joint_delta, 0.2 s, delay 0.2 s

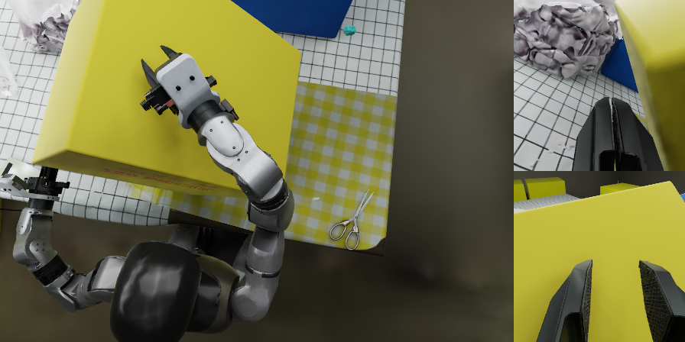R joints -123 -26 5 35 66 72 -7, 354 63 528, 66 75 -4, 75 -66 -1, 29. L joints 19 40 66 -16 -81 45 -19, 231 378 230, 100 4 -4, 5 -87 48, 0. Camera 148 -114 939, 16 2 -99, 16 -99 1

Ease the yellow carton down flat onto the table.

R499506502505498495497501 L496500498502502495480500
